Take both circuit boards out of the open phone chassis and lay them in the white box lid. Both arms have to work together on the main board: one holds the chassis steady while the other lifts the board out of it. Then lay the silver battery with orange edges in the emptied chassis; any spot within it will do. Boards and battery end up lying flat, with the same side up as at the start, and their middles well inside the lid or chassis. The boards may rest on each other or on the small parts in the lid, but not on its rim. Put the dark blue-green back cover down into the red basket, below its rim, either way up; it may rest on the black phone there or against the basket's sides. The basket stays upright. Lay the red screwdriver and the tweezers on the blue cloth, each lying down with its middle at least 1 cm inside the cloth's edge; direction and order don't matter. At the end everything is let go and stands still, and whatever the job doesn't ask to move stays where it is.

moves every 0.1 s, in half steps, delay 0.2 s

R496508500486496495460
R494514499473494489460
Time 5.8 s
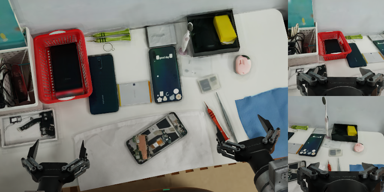C574 R554741305480558579597498525104e590668164 L449738293500554584600501499104e451668144

R487502511473492489460e549536555
R485502511473490489460e553540568
R487504511473490489463
R487504511473492489476
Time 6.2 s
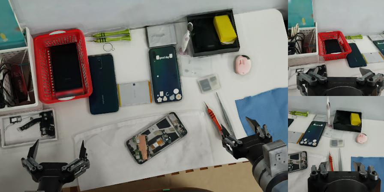C574 R553746304483576563595496531050e601671176 L449738293500554584600501499104e451668144

R494520495464486480490e729432797
R503526488458486478500e663428796
R517526492456486473500e604424778
R526526499457488471500e555426749
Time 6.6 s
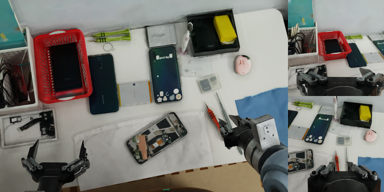C574 R547747305481585548593501536026e627667211 L449738293500554584600501499104e451668144

R523518508462488474500e518432715
R514512518468488479500e493436682
R506510521474490483500
R504510521477492486500
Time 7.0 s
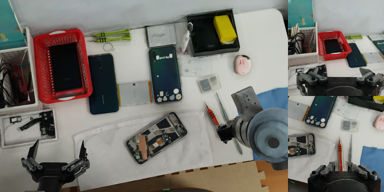C574 R548751302491598519590500544026e635656252 L449738293500554584600501499104e451668144

R503508514485494490500
R504508517491496493500e477464564
R497512506488498495500
R495512510489498493500
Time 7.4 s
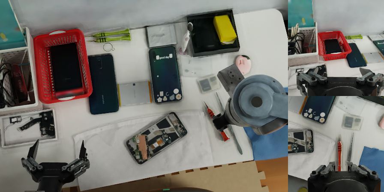C574 R548753304497600505588500548026e630647273 L449738293500554584600501499104e451668144

R499508508494498495500e477472546
R503504508
R506502505
hold
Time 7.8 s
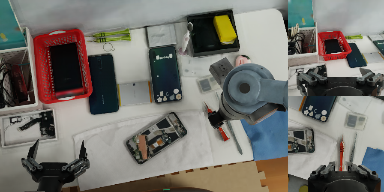C574 R547755305500600500587500549026e627643281 L449738293500554584600501499104e451668144

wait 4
R500512500
R500524500
R502528496498502500500e486492521
R504522498e485482525
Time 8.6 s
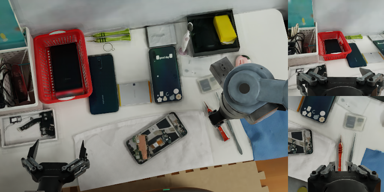C574 R547757306500600501587500549026e626642282 L449738293500554584600501499104e451668144

R506514505
R502512502
R500512500
R500516498e483482524
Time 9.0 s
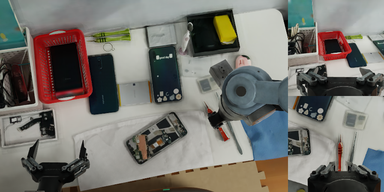C574 R547761306500600500588500548026e624640286 L449738293500554584600501499104e451668144

R500518496e481478528
R504508500
hold
hold
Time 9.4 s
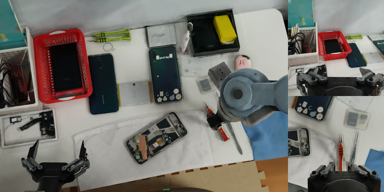C574 R547763305500600500588500548026e622639288 L449738293500554584600501499104e451668144

hold
hold
R500500500500502500473
R500500500500502500473
R500500500500500498484
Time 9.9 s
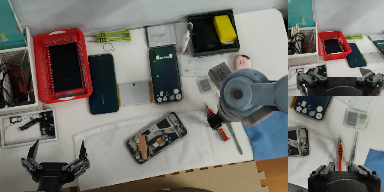C574 R547763305500600500588500548015e622638289 L449738293500554584600501499104e451668144

R500500500500500498488
R500500500500500500488
R502500500500500500488
R506478501
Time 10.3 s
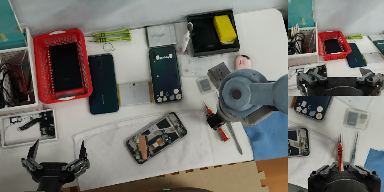C574 R547763305501600500588500548012e622638289 L449738293500554584600501499104e451668144

R508456501500502500490
R526452503500506500490
R542462500500508502490e534452479
R561480498500508500490e535454473
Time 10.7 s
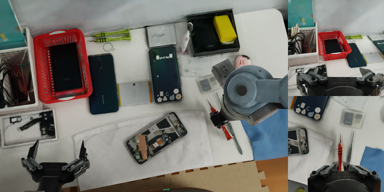C574 R550757306501600500589499545012e625634286 L449738293500554584600501499104e451668144

R564492499500508500490
R565500497500508500490
R565500497500508500490
R565498497500508500490
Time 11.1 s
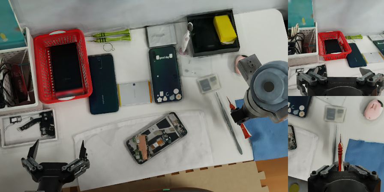C574 R563755306500600500592500539012e632627279 L449738293500554584600501499104e451668144

R567498497500508500490e526470466
R566500499500508498490e521470470
R568500503500508498490
R540500500
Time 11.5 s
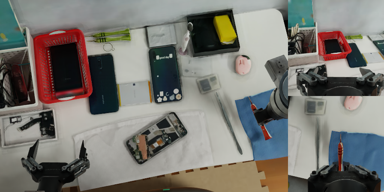C574 R577755305500600500594500534012e638623271 L449738293500554584600501499104e451668144

R534506499500506500490
R532510499500506500490
R542512498500506498490e505486492
R526508499e500486502
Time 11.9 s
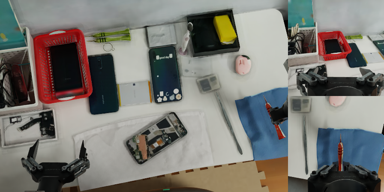C574 R585756306500600500595500530012e641620267 L449738293500554584600501499104e451668144

R516510504
R506516503
R504518498
R504516496498502500490
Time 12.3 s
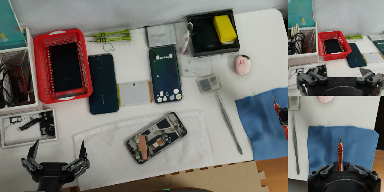C574 R589758306500600501596500529012e641619267 L449738293500554584600501499104e451668144

R504516498e490494521
R504516498e488492523
R506514501
R504508500
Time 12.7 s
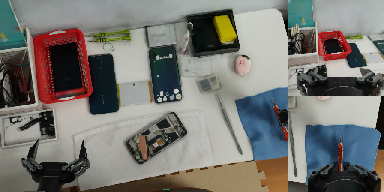C574 R589761305500600500596500528012e640619270 L449738293500554584600501499104e451668144

hold
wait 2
R498502498500500500514
R498500500500500500510
R500500500500500500507
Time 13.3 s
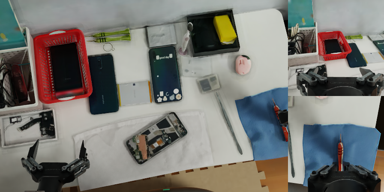C574 R590762306500600500596500528013e639619271 L449738293500554584600501499104e451668144

hold
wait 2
R492470499
R486442501
R455454507
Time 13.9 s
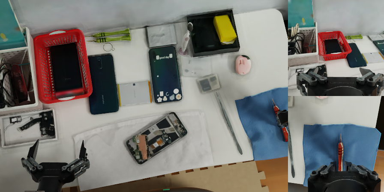C574 R590761305501600499596499528021e639618271 L449738293500554584600501499104e451668144

R434478511502498502500
R427494509
R429500507500496500500e462502560
R429502503e457502562
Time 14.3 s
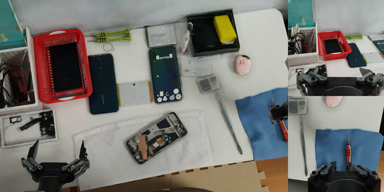C574 R580754307501600500596499528021e637617274 L449738293500554584600501499104e451668144

R433502505
R461502504
R465502504
R463502504500498500500
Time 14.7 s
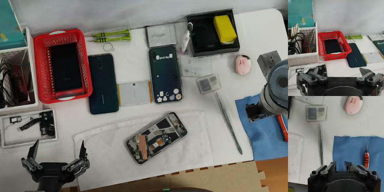C574 R567755308501600500595500530021e630619284 L449738293500554584600501499104e451668144

R457500506
R478500504
R481500504e480494522
R479502504e477494524
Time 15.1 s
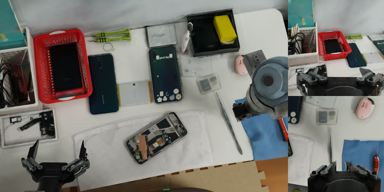C574 R561755308500600500595500531021e625619289 L449738293500554584600501499104e451668144

R479500506
R485500505
R485500505
R483500504
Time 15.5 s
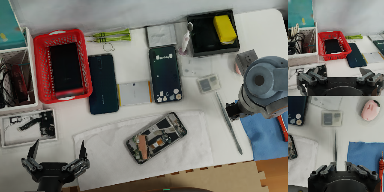C574 R557755308501600500595500531021e622619293 L449738293500554584600501499104e451668144

R484502502
R488500503
R494500501
hold
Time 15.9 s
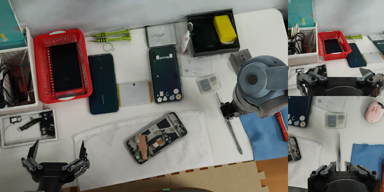C574 R554756309501600500595500531021e620620294 L449738293500554584600501499104e451668144

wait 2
R500512502
R500524502500498500500
R500526500
R502520500
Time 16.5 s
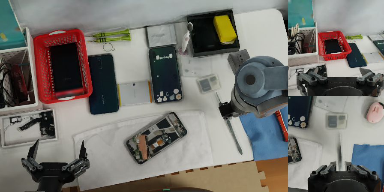C574 R554758309500600500595500531021e619621295 L449738293500554584600501499104e451668144

R502518500
R502512500
R502512500
R500514500
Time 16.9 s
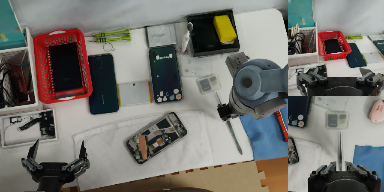C574 R554761309501600500595499531021e618623296 L449738293500554584600501499104e451668144

R500516500
R500510498
R502504500
hold
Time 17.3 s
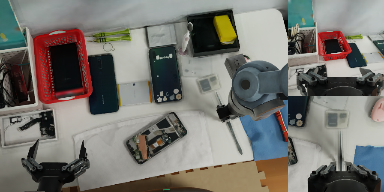C574 R554763309501600500595500531021e617624296 L449738293500554584600501499104e451668144

hold
hold
R500502500500498500478 L500500500500500500460
R500502500500498500478 L500500500500500500460
R500500498500500500488 L500500500500500500460
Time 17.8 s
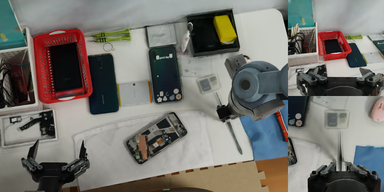C574 R554764309501600500595500532012e617624296 L449738293500554584600501499094e451668144

R500500498500500500495 L500500500500500500460
R500500498500500500494 L500500500500500500466
R500500498500500500494 L500500500500500500479
L500500500500500500492
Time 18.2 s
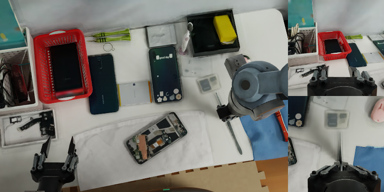C574 R554764309501600500595499532005e617624297 L449738293500554584600501499037e451668144

hold
hold
hold
hold
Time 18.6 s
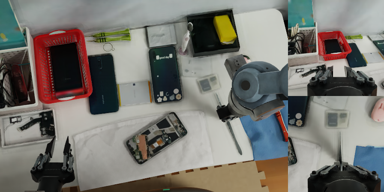C574 R554764309501600500595500532005e618624296 L449738293500554584600501499029e451670145

R502480500 L512504499484500500500
R504460500 L522508500470498499500
R518454500 L531490513470498499500e474546542
R534458499500502502494 L531492513470498499500e337538580
R551476497 L533492513470500499500
R553488497502502500494 L532502505464504502500e237504694
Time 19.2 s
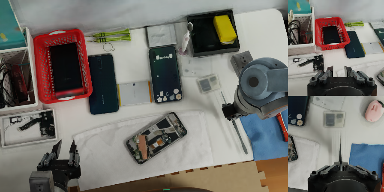C574 R559756308501600499595499531005e623620292 L454741293499573568600499504029e440674155

R559496494 L532508499457504504500e290502724
R557498494500504502494 L527510495453504507500e350504728
R555508496 L522508496451504509500e405508715
R553518497 L518506502453504507500e452512692
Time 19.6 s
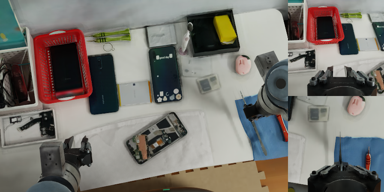C574 R571755307500600500596500529005e630617284 L461742293501586551600496504029e408678183

R534534499500502498494 L519500510457502506500e487516666
R518548500e481512524 L518498518465500504500e458460691
R502530500e481506524 L524500521470500503500
R506508503 L504504519469500507500
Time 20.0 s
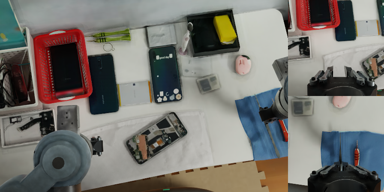C574 R577761306500600500596500528005e633617280 L469744291502598520600497505029e398676218

R499500506 L518506520478494504500
R497498508 L526508521486490503500
R497498506 L545512509492484501500e529484573
R497498506 L553514511500478504500e536496564
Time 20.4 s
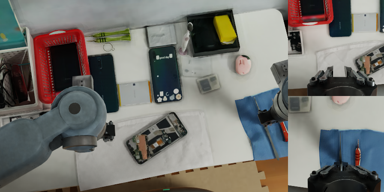C574 R578763306501600500596499528005e631618283 L473745292500600501600500509029e395666246

R500500504e491488513 L561516508502480502500
Re488486515 L562518506500480500500
L560518504498476500500e545508547
L560518504500476502500e547504549
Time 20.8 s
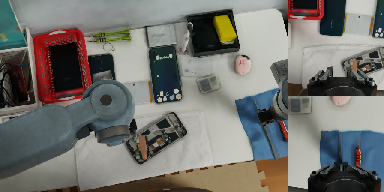C574 R578763307501600500596499528005e630617284 L486748294499600501597501525029e404667257

L561516510502478502500
L562516506500478500500
L534512501498488500500e527492531
L528512499498490500500e523484534
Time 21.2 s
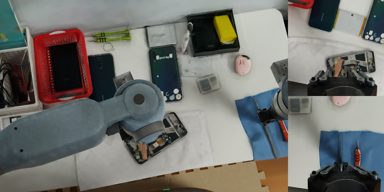C574 R578763306501600500596499528005e630616284 L499751296499600501591501542029e413669265

Re491490511 L531510511502486502500
Re489488513 L540508506502488500500
L520506502500492502500e519482528
L514508497498494502500e515472534
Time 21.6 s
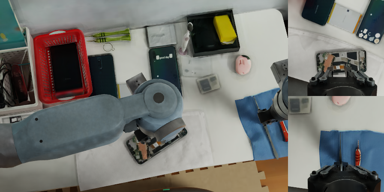C574 R578763307501600500596499528005e629615285 L506753296499600501587500549029e419668271

L515504510502494502500
L516506506
L514506503500496500500e513478526
L512506501500494500500e511472527
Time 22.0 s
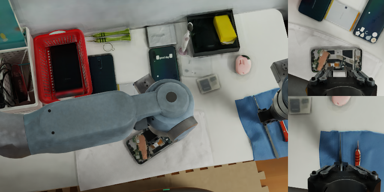C574 R578763307501600500596499528005e629615286 L509754296498600500585501552029e423666275

L509502509
Re493492509 L512504505502496500500
Re491490509 L512502503
L506502501e507488513
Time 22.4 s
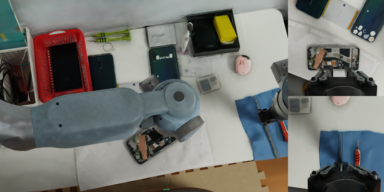C574 R578763307501600500596499528005e628615286 L512755296499600500583501555029e425663279

Le505488511
L495500506
hold
hold
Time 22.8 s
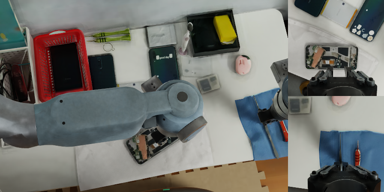C574 R578763307501600500596499528005e627614287 L513755296499600500583501556029e426662280

hold
hold
hold
hold
